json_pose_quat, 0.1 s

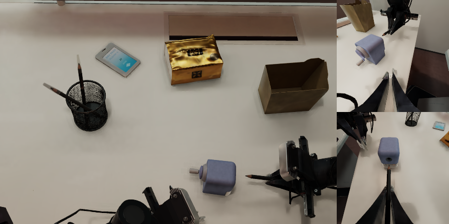R 340 -233 54, 2 79 -62, 100 -5 -2, 6. L 247 -64 49, 40 -80 -44, -89 -45 0, 9. Camera 27 4 866, 50 0 -87, 5 -100 3
{"right": {"position": [0.340, -0.233, 0.054], "rotation": [0.309, -0.653, -0.618, -0.311], "gripper": 0.006}, "left": {"position": [0.247, -0.064, 0.049], "rotation": [0.278, 0.723, -0.444, 0.449], "gripper": 0.009}}

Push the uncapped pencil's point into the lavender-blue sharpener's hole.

{"right": {"position": [0.339, -0.233, 0.054], "rotation": [0.310, -0.653, -0.618, -0.311], "gripper": 0.000}, "left": {"position": [0.247, -0.065, 0.047], "rotation": [0.273, 0.730, -0.450, 0.435], "gripper": 0.000}}
